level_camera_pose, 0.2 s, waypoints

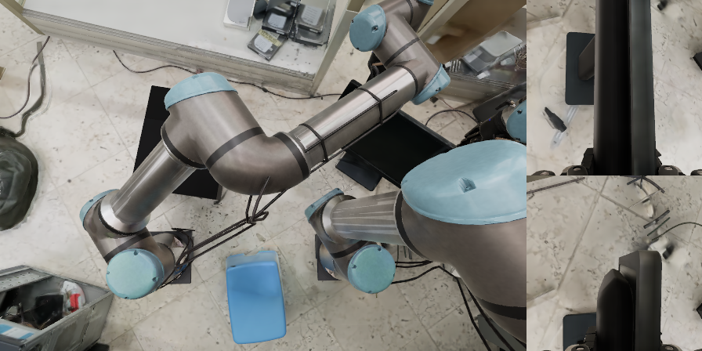R 588 735 154, -13 95 -28, -55 -30 -78, 44. L 338 753 331, 1 93 -37, -57 -30 -77, 46. Camera 1056, 3 99 13, 100 -3 0
R647684289487595472445470422044 L585688333501593463443470423046

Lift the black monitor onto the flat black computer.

R648682288487595473444471423005 L585686332501593464443471423006
